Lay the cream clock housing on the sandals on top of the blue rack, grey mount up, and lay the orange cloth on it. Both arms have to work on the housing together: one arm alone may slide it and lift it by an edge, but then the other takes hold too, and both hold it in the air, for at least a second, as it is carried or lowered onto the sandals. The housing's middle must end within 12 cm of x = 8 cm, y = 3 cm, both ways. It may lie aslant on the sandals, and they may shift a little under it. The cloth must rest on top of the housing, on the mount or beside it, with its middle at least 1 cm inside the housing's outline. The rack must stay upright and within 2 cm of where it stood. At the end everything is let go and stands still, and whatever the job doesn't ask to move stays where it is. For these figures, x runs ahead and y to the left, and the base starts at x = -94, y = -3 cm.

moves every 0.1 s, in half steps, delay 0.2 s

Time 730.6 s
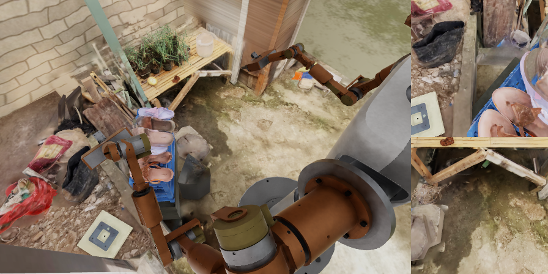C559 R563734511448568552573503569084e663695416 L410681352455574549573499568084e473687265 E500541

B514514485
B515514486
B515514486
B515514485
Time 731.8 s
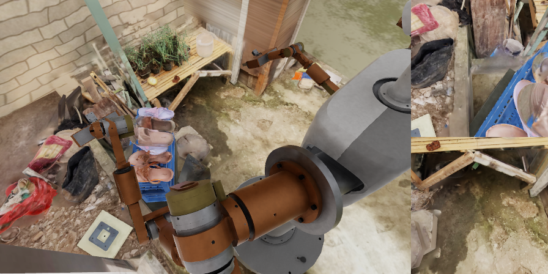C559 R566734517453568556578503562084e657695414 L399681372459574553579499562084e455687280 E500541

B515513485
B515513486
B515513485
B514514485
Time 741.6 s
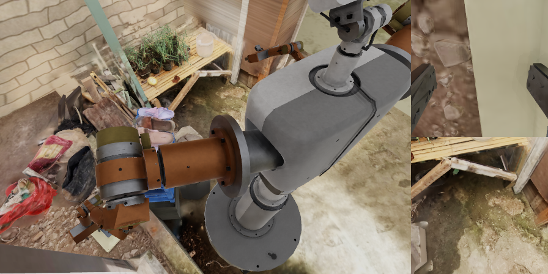C559 R572734527463568563587503549084e645695411 L356816293481597482569526567051e433694284 E500541

L511502509
L509502505
L504502500
L504502497
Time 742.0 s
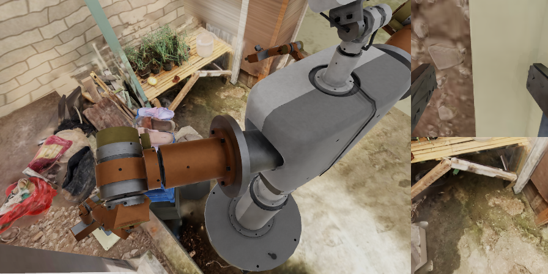C559 R571734527463568563587503549084e645695411 L357816295480596482569527568051e435695285 E500541

L505500498
L504502500
L503502499
hold
L505502498
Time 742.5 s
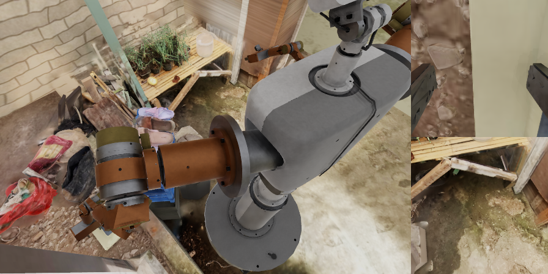C559 R571734527463568563587503549084e645695411 L357816296480596482569527568051e435695285 E500541

L504502500
hold
L503502499
L504502497
L505502498
L504502500
L506494501501500498500
L511486501
L512476502
L511470504
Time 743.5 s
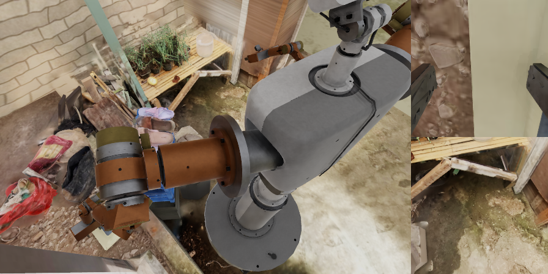C559 R571734527463568563587503549084e645695411 L357814296480596482569526568051e436695284 E500541

L513468505500500496500
L515468506503500495500
L514470508507502492500
L515470511508502490500
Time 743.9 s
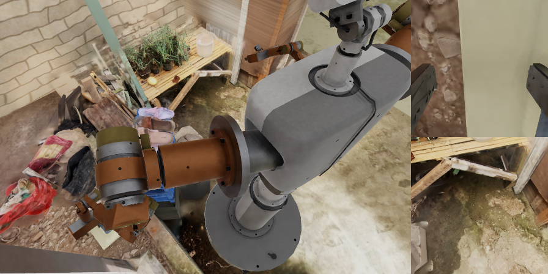C559 R571734527463568563587503549084e645695411 L359807297482597483569525568051e441696282 E500541

L517470510509500489500
L518470512509500489500
L519472515509500489500
L521474516510500490500
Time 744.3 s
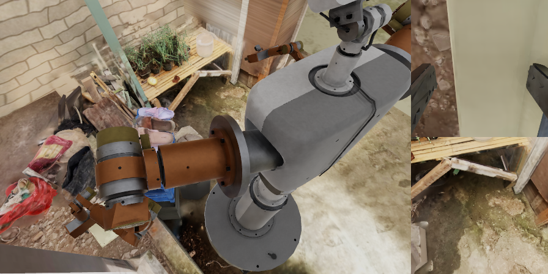C559 R571734527463568563587503549084e645695411 L361800299488599489570516569051e443696279 E500541

L522474517510502490500
L524478518508502490500
L525480521508500491500
L525480521508500491500
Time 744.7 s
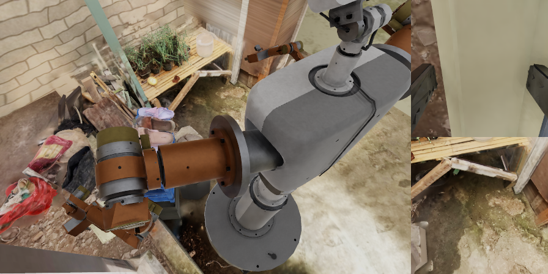C559 R571734527462568563587503549084e645695411 L365794302495600496571506570051e445696278 E500541

L526482524505500496500
L526482524
L524482523
L522482522
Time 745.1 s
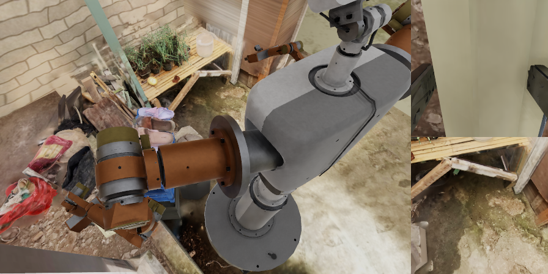C559 R571734527462568563587503549084e645695411 L371790307500600500571500570051e448697279 E500541

L522482522
L524482523
L524482523
L524482523
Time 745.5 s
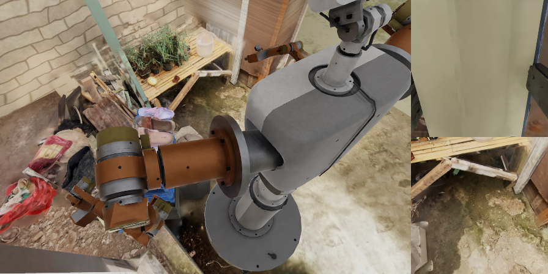C559 R571734527463568563587503549084e645695411 L377787312501600500572499570051e453698280 E500541

L524486523
L525490525
L523494524e507500495
L524498523e506498490
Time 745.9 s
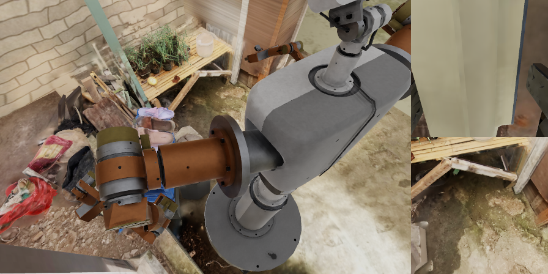C559 R571734527463568563587503549084e645695411 L382783317501600500572499570051e457698281 E500541

L520498518
L516498516
L509500509500500500460
L501500503500500500460
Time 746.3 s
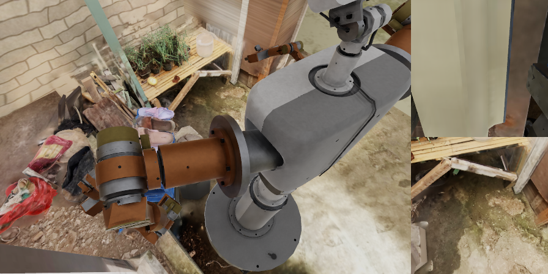C559 R571734527463568563587503549084e645695411 L387782322501600501572499569051e459698281 E500541

L498498499500500500468
L498498499500502500481
L500500500500500500481
L500500500500500500481
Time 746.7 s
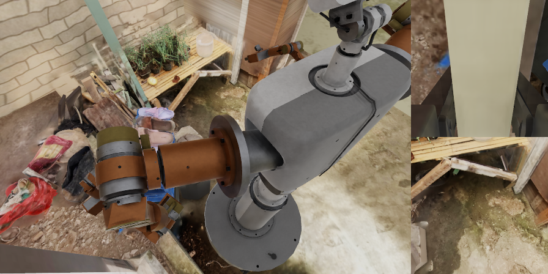C559 R571734527463568563587503549084e645695411 L388782323502600501572498570020e460698282 E500541

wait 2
L497482501
L495464504
L486454508e477498487
L480448512e468496487
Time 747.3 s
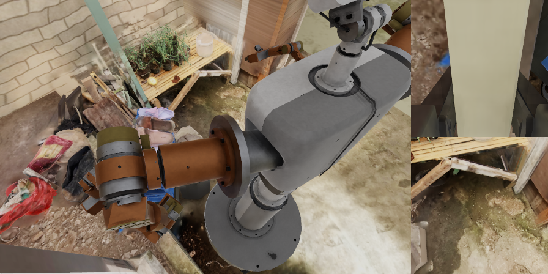C559 R571734527463568563587503549084e645695411 L388780323502600500572498570020e460698281 E500541

L475450511
L474458513
L476464514
L479468513
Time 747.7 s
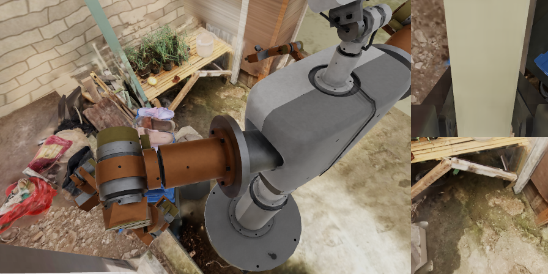C559 R571734527463568563587503549084e645695411 L385771324502600500572498569020e455698280 E500541

L489484508
L497496501e490498492
Le493498492
hold
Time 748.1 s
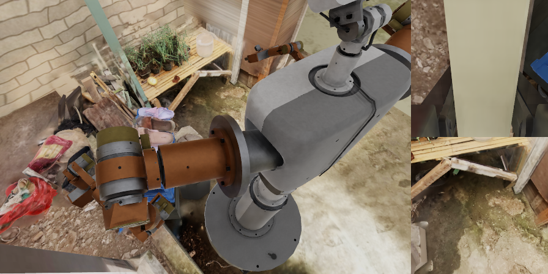C559 R571734527463568563587503549084e645695411 L381765328502600501573498569020e451697283 E500541

hold
hold
R481492473510492499477 L478476502
R463486447519484499477 L461454501
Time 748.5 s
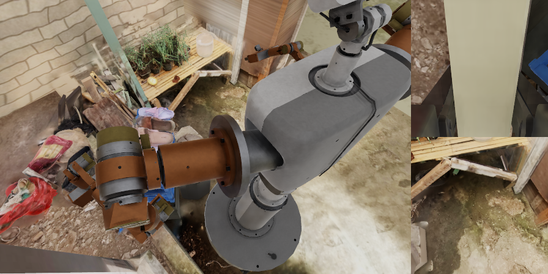C559 R571734527463568563587503549084e645695410 L381765328502600501573498569020e450697282 E500541

R447482422528476499495 L448426503502500497490
R437478408535470499500 L442406505504500493490
R432478400535468499500 L448394507508500490490
R434478397535468499500 L456386510511500488490
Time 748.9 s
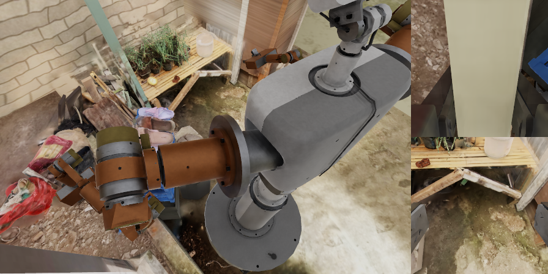C559 R562730515454557568579492560060e650696401 L373753327504600501572496569020e441696284 E500541

R433476398535468499500 L464384512513502484490
R433476398535468499500 L471382511514502483490
R433476399538468498500 L471384511517502477490
R432476400538470498500 L470386513523502471490
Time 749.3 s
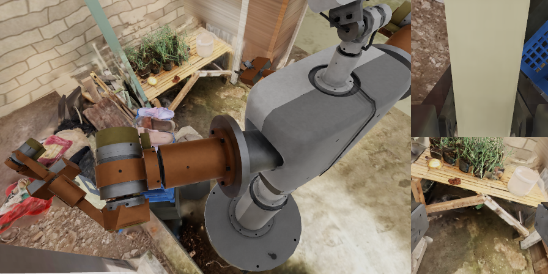C559 R549725495439541568565476572060e658697391 L365732329513599508572485568020e425691289 E500541

R432476400535470499500 L472404514526502466490e416448552
R430476399535468499500 L474422513528502463490e423444544
R431476398538468498500 L479440513530502462490
R433476399538468498500 L480450512530502462490
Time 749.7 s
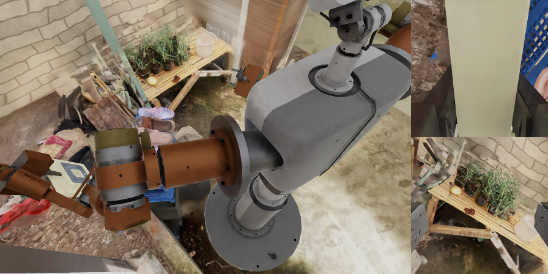C559 R533718474424522561547455576060e663696388 L359708331534591522567460563020e407681299 E500541

R432474400537468500500 L486460513529502461490
R432474400537468500500 L488466514528502463490
R432476400536468497500 L497472519529502461490e456460469
R429474401536468497500 L503476523529502461490e460464462
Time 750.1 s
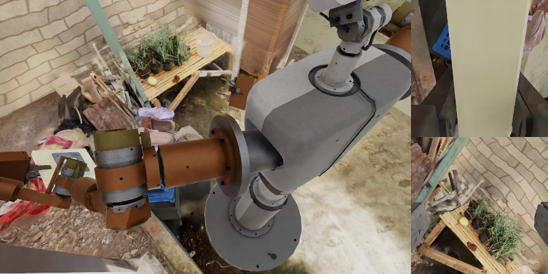C559 R519713451411508545529433569060e664696392 L356698334559570540551429550020e393671303 E500541

R429472401537468500500 L524484531528502463490
R432474400537468500500 L547490547528502463490
R432474400537468500500 L572500560520502472490
R431474402537468500500 L591510567512502482490e571566528
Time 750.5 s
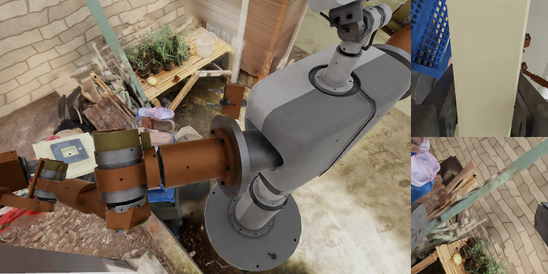C559 R502707426402499520511414550060e657697403 L358692341577537552525407528020e387665299 E500541

R427474404537470500500 L599516569511502485490e582570521
R424474407535472499500 L600518567510502487490
R419476423528476499500 L594518561509502489490
R418482434522480501500 L585514556509502489490
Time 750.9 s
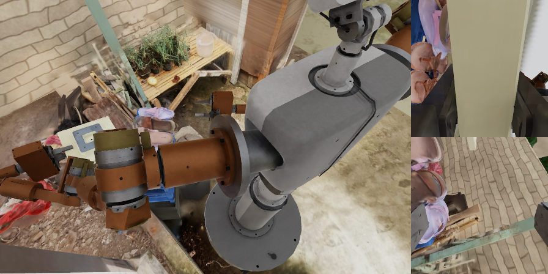C559 R489703407400497499502404529060e646695416 L375693353582520553512403519020e398675305 E500541

R418484450515486502500 L577512552509502489490e560536499
R421486461511492501500 L568510547508500490490e553532483
R430490470507494499500 L559512537504500493490
R436496479 L552510533504502493490
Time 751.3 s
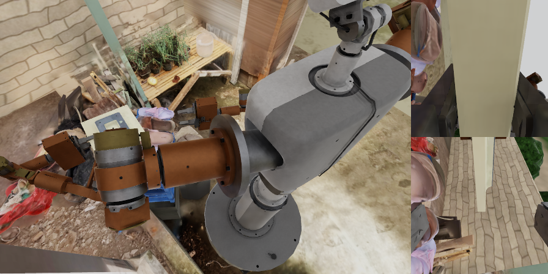C559 R470699392401499483499401511060e624690426 L395696368584509554503401512020e415685311 E500541

R446496486 L545508530504502493490e529516489
R455498491 L537506525e522514478
R477498492 L519506511
R494500499 L505502503
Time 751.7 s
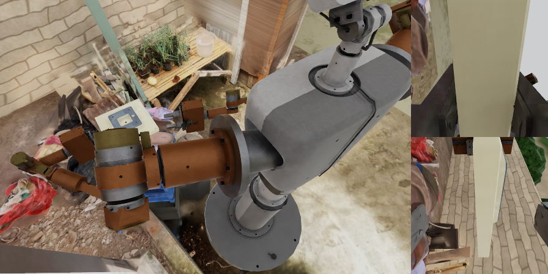C559 R458699388402500481498400509060e611687424 L405698374584503553499400508020e423688311 E500541

hold
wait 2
R478498499
R455498498
R451498498501500503500
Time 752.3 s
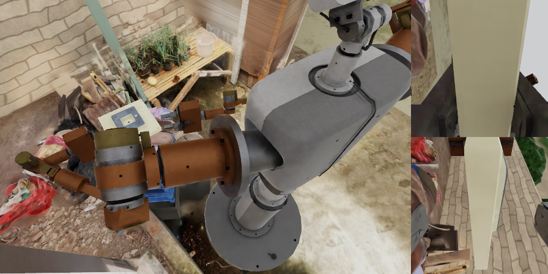C559 R455699387402500481498400509060e608687423 L407699375585503553498400509020e424689309 E500541

R455498495
R463500496
R471498495
R485498498500500500495
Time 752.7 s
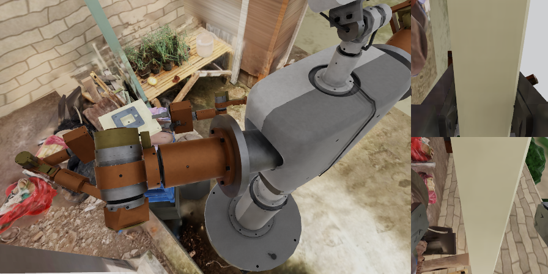C559 R446699387402499482499400509060e600684418 L407699375585503553498400509020e424689309 E500541

R496498498500500500495
R500500500500500500492
R500502500500500500492
R500500500500500500492
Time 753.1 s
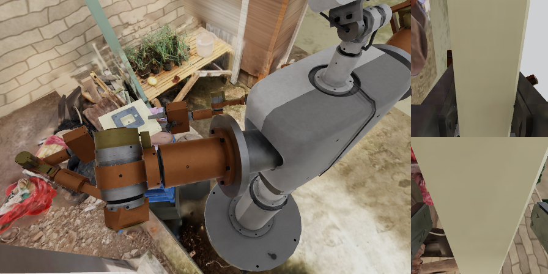C559 R442699387402499481499400509053e596683416 L407699375585503553498400509020e424689309 E500541

R500500500500498500492
R500500500500498500492
R500500500500500500492
R500500500500500500492
